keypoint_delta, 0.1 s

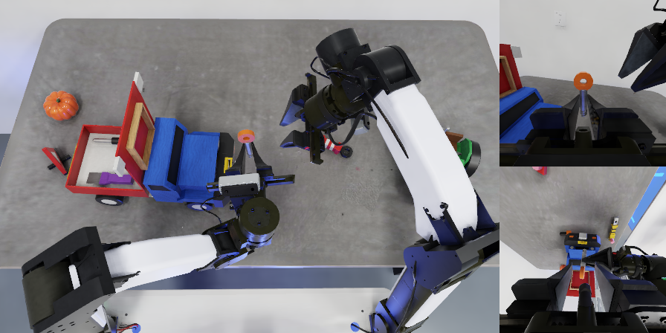R 68 574 322, -53 85 4, -3 3 -100, 40. L 1 625 316, -5 8 100, 99 -12 6, 14. Camera 835, 1 91 41, 100 -1 0

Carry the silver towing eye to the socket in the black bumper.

R500500500500500496500500505 L510509500492489500520485503
